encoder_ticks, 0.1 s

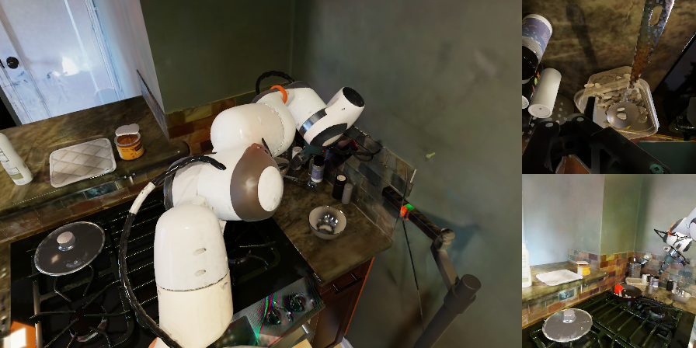R joints -22 33 -41 -89 52 114 -98, 497 -528 172, 41 12 -90, -29 96 0, 86. Camera -199 5 893, 66 -36 -66, -49 -87 -1
1800,2424,1585,1035,2641,3347,938,86

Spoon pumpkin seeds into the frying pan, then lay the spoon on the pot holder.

1805,2435,1597,1009,2658,3384,931,46
